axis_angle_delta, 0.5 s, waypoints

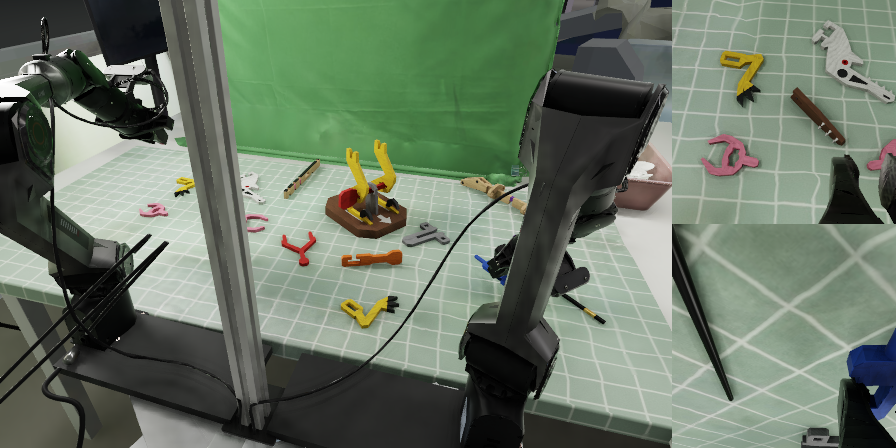R 291 -314 42, 37 35 -86, -72 69 -3, 23. L 274 363 227, 74 5 -67, 8 -100 2, 19. Camera -390 -207 531, 81 25 -54, 29 -96 0

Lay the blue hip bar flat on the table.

right position: -0.4 0.1 -1.4; rotation: 0.46 0.84 -0.28 1.4; gripper: 0.0
left position: 0.2 0.6 0.2; rotation: 0.73 -0.39 0.56 1.8; gripper: 2.0
